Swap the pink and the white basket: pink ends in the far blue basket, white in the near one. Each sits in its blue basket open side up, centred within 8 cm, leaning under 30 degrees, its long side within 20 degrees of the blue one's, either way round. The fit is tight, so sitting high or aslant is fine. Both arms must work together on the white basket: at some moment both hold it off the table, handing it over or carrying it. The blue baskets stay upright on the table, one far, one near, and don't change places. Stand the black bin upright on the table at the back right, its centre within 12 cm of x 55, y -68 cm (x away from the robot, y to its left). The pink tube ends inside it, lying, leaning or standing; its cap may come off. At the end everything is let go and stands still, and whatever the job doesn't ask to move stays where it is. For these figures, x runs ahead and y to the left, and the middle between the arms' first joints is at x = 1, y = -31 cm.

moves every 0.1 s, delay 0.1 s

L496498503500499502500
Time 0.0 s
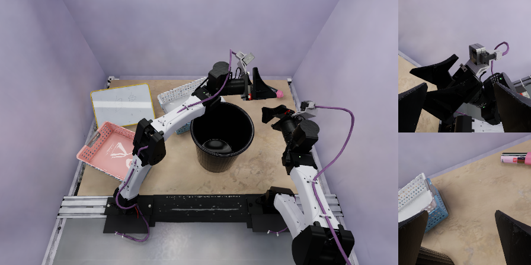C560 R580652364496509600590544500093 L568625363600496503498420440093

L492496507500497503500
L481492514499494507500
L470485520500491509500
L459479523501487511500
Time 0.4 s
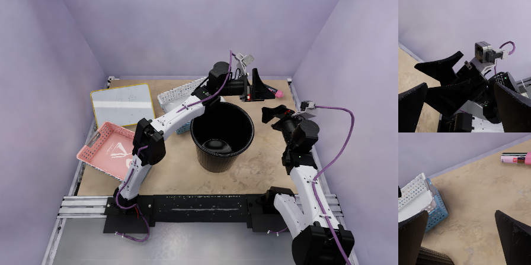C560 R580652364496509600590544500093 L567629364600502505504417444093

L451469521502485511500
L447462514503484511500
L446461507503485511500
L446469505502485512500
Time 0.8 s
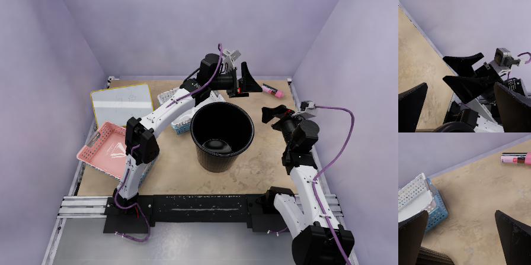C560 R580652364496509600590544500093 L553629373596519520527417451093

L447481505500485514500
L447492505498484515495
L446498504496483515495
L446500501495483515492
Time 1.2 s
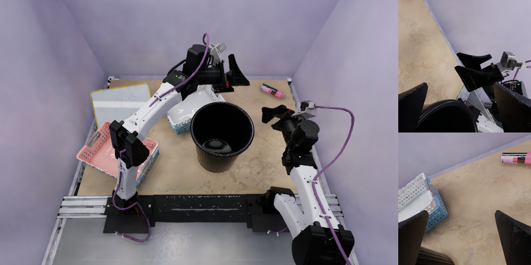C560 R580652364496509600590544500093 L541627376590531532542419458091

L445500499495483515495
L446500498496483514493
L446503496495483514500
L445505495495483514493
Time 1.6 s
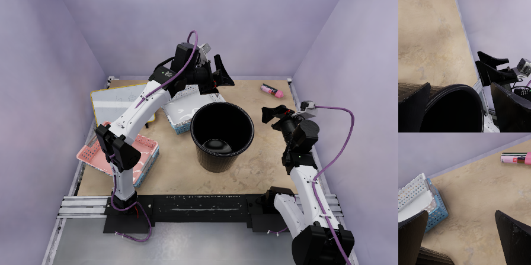C560 R580652364496509600590544500093 L526630377578546542559424473083

L445505495494483514495
R502502505500499499500 L446505493494482514493
R505504511499499498500 L446506492493482514495
R509507523499497496500 L447508490493481514493
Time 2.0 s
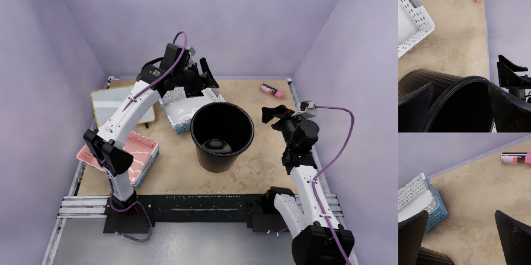C560 R580654364495510599590544500093 L510635376561561551574433491075

R513504533501495493500 L446508489492481513495
R517499540503493490500 L446509489492480513493
R517489544507491489500 L446508488492480513495
R516481544511490487500 L446508488492479513493
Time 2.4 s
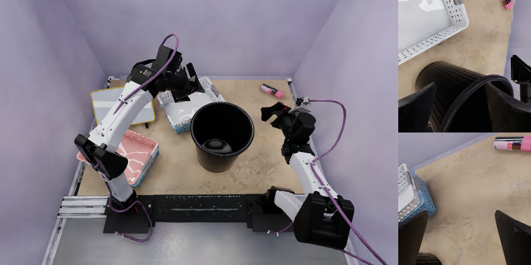C560 R585665374493522597591542497093 L496639374543573553582444510067

R516479546512489487500 L446509487492480513495
R516484545511489487500 L445510486491479513493
R516487545510489487500 L445511486491479513495
R517488545510489487500 L445510485491479513493
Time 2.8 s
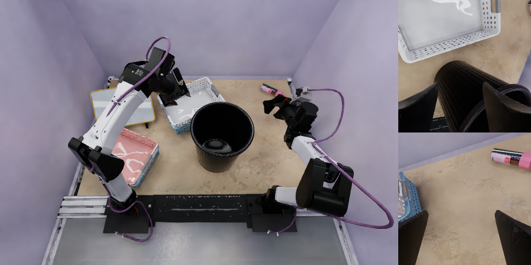C560 R590667386488521597593536503093 L484643372526581552585455527061

R517489544510489487500 L446511485491480513495
R518491544510490487500 L445510484491480514493
R518493543509490487500 L445510484492480514495
R518494543509490488500 L445510483492480514493
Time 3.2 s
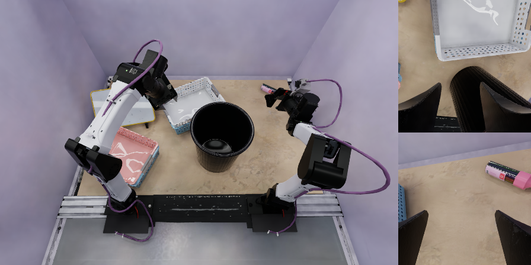C560 R596671400482520596595528512093 L469649370505589546582471548052

R518495543508490488500 L446511482491479514500
R519497543508490488500 L446510482491479514500
R519498542508490488500 L446510482491479515500
R519502541507490489500 L446512481491480515500
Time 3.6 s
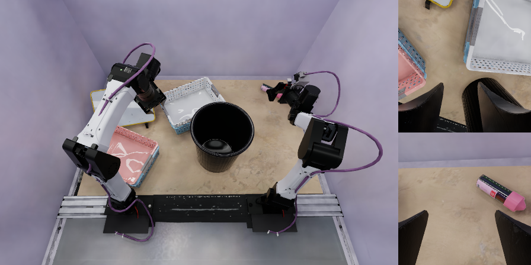C560 R601673412477518596596521519093 L457653367489592538576483563048

R520504539506491489500 L446513481490480516500
R519507539505491489500 L447514482490480516500
R519510538505491490500 L447514482490480516500
R518513536504491490500 L449518483489480516500
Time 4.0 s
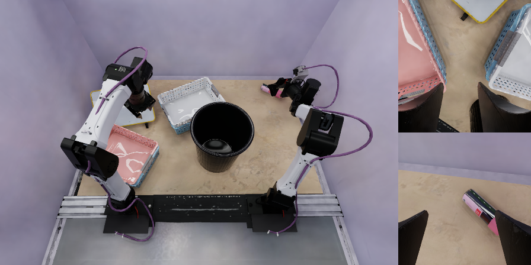C560 R606677425472516595596512526093 L443657363472592527564497576048

R517515531503491491500 L453520483488482515500
R513512522502493493500 L463517486490486513500
R510510516502494494500 L470516488491489511500
R508508512503495495500 L475514489493491510500
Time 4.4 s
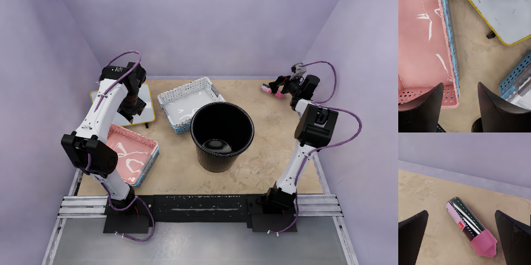C560 R611683434468517593595505532093 L432662361460591514551509585048

R508507512503495495500 L478514491494492509500
R508508510503496496500 L480513492494493508500
R508506509502496496500 L482511493495494508500
R507502506502497497500 L485508495496495507500
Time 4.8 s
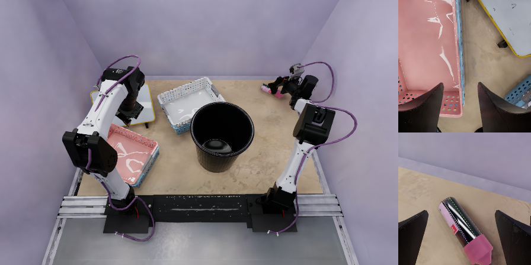C560 R612688438466517592594503534093 L428666359456589507545516588048

R506500505502497497500 L487507495497496506500
R505500503503497498500 L489507497498497506500
R505502503502497498500 L489509497498497506500
R505504503502497498500 L489509498498497505500
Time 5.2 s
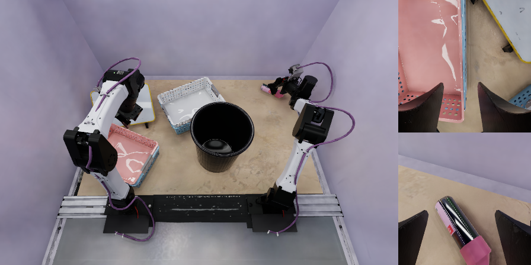C560 R612690439465518592594502535093 L426669358454589504543519588048

R506501503503498498500 L490506498498498505500
R506497502503498498500 L491503499499498505500
R506493502504498497500 L492501498499498505500
R505491502504498497500 L492501498498498505500
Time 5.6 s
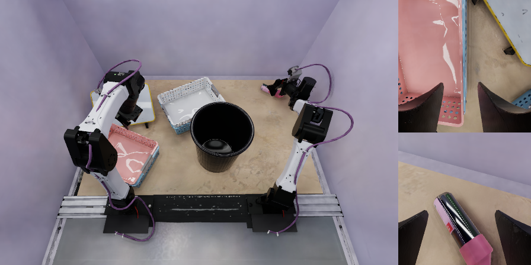C560 R613693439465519592593503536093 L426670358453588503542519589048

R505491502504498497500 L492501497498499504500
R505491502504498498500 L492501497498499504500
R505492502504498498500 L493500497498499504500
R503494502503499499500 L494500497499499503500
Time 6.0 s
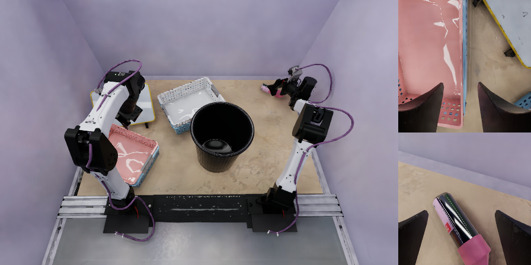C560 R613692439464518592593501536093 L425671358452587503541520589048

R501498501 L497500498
L498500498
R498501501
R498501501
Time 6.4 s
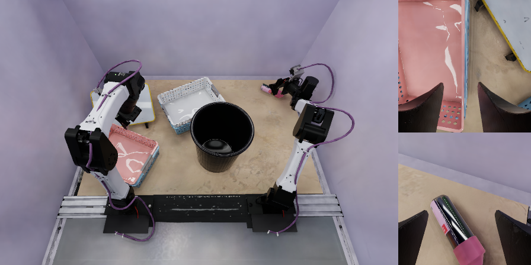C560 R614690439464516592593499537093 L424671358449586502540521589048

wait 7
R501505497
R502511495
R502524494
R500535493
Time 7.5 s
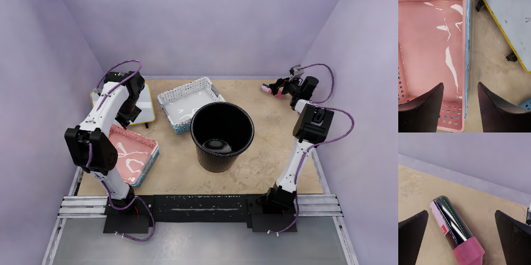C560 R614690440464515592593498537093 L423671358449586502540521589048

R500541492497500501500
R500542492496500501500
R500534493497500501500
R501526494
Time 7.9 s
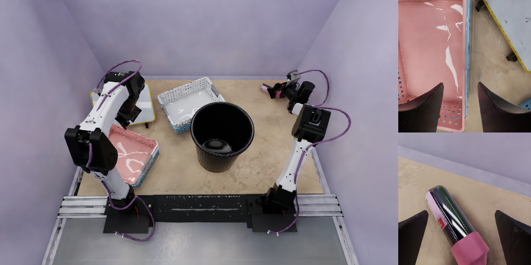C560 R614700439464516592593499537093 L423671358449586502540521589048

R500523494
R500522493
R500521493
R499517493498500501482
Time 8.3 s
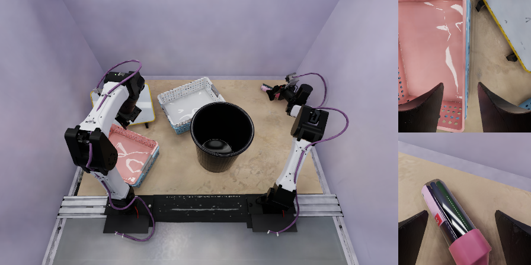C560 R614702440464515592593498537093 L423671358449586502540521589048

R499515493498500501482
R497513492497500501468
R496513492497500501480
R495514492497500501463
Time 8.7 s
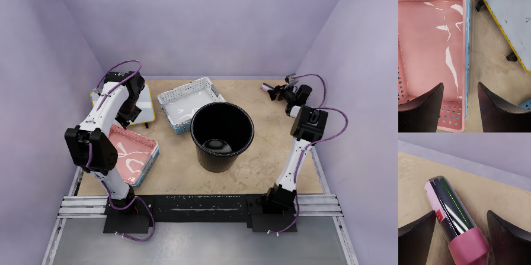C560 R614703440463514592593497537057 L423671358449586502540521589048

R494513492497500501475
R493512492497500501460
R493512492496501501469
R494512492496501501460
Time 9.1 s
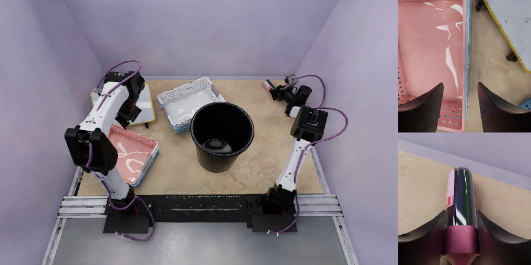C560 R614704439463514592593497537041 L423671358449586502540521589048

R494512492495501502460
R495512492495501502460
R495512492495501502490
R495513492495501502490
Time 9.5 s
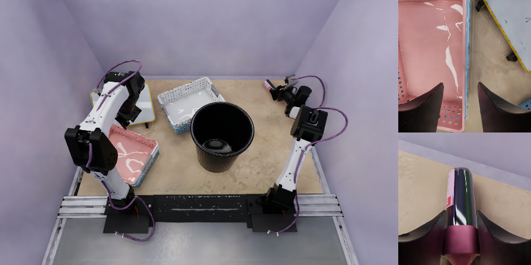C560 R614703439464513592593496537041 L423671358449586502540521589048

R495513492495501502490
R495513493494501502490
R495513493493500503490
R496512494494500503490
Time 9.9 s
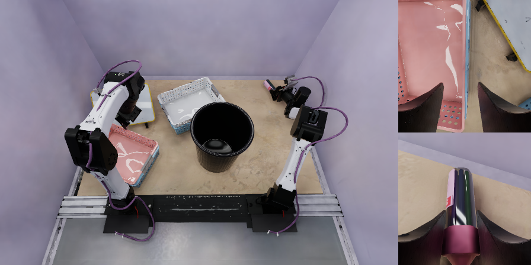C560 R614703439465512593593495536041 L424671358450586502540521589048

R496512495494499503490
R497512496495499502490
R497510497496499502490
R498510497496499502490
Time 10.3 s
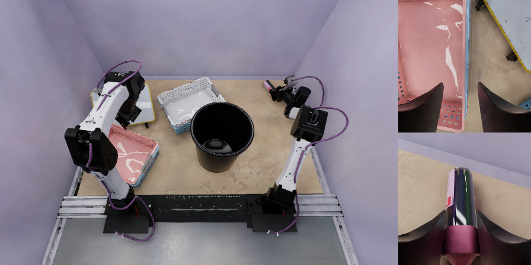C560 R614704438465513593593496536041 L424671358450586502540521589048

R498509497497499502490
R498509498497499502490
R498509498497499502490
R498509498497499501490
R498509498497499501490
R498509498497499501490
R498509498497500501490
R498509498497499501490
R498509498497499501490
R498503498497500501490
R499498499497499501490
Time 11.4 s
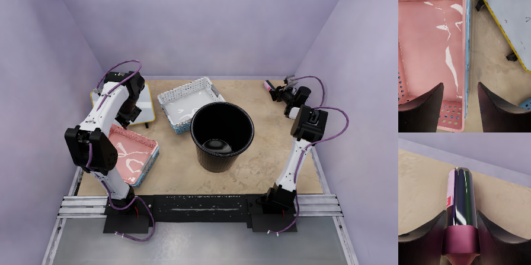C560 R613704438465514593593496536041 L424671358450586502540521589048

R500488499
R501478500
R498465498
R495451496
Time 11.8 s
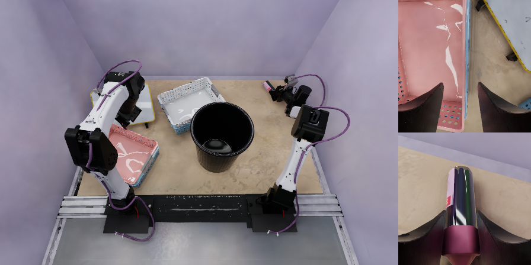C560 R613704436464520591593502536041 L424671358450586502540521589048

R490441492503498497490
R486430491506497495490
R484422491508497492490
R492426499513497491490
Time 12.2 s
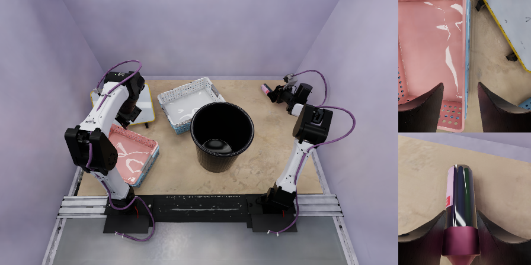C560 R606701429461532586592513537041 L424671358450586502540521589048

R494421500516497489490
R503428508519499489490
R498426502517498488490
R503428508520499488490
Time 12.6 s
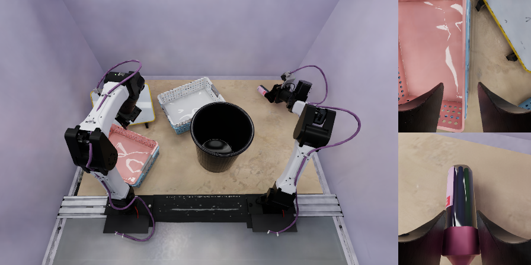C560 R602697424458536583591515539041 L424671358450586502540521589048

R498422504519499488490
R502425510521499488490
R498422505520499488490
R503428510521500488490
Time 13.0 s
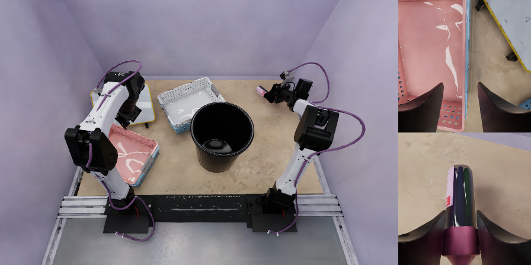C560 R598692420456539581590515541041 L424671358450586502540521589048

R498426504519499488490
R494422501518499488490
R498427504519499488490
R495424502519499488490
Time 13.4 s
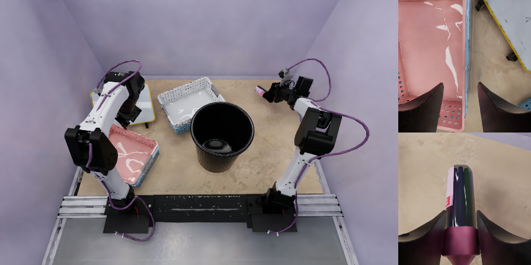C560 R593686415455543579589515543041 L424671358450586502540521589048

R494424500519499488490
R490426495516499488490
R487423492516498488490
R494429501518499489490
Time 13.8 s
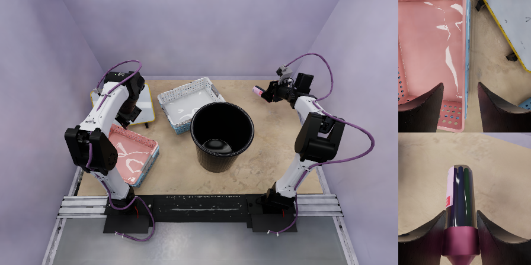C560 R588678409454546576588513545041 L424671358450586502540521589048

R495431500518499489490
R495434498517499490490
R490432494515499490490
R487426492516498490490
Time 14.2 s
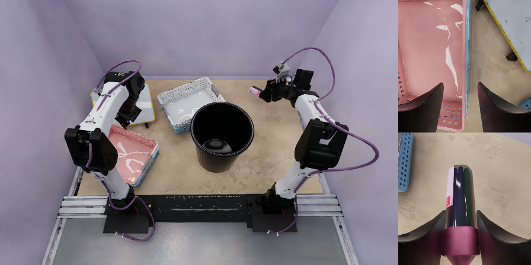C560 R582672402453551573587513547041 L424671358450586502540521589048

R484422491517497489490
R493429502519499490490
R494428503520499491490
R494426504520499491490
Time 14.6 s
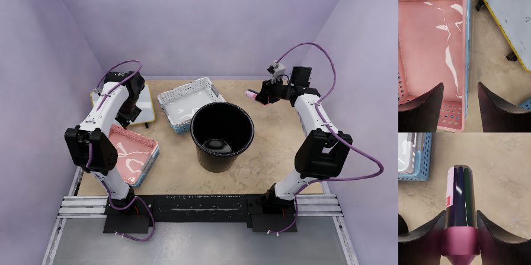C560 R574665393452556567585513550041 L424671358450586502540521589048

R489423499520499491490
R493424506522499492490
R491423504522499492490
R492424502521499492490
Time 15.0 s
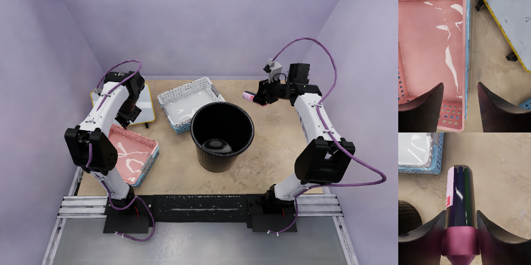C560 R567658386451560563584512553041 L424671358450586502540521589048

R488425498520499492490
R485422495520498493490
R491429502522499494490
R492429502521500495490
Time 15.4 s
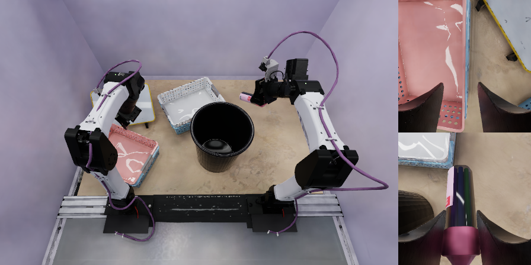C560 R562651380452564560583511555041 L424671358450586502540521589048

R491432500520500495490
R486429496519500495490
R481425493520499496490
R481425490520499497490
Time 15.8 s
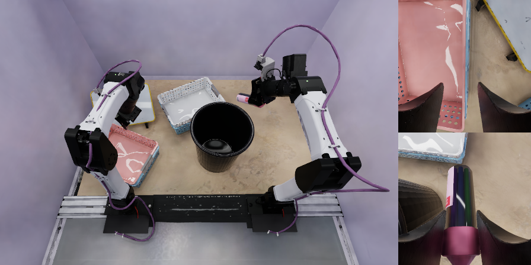C560 R557645373452568556581509558041 L424671358450586502540521589048

R482427489519501498490
R483430489518501498490
R481434488516502499490
R480436487516502500490
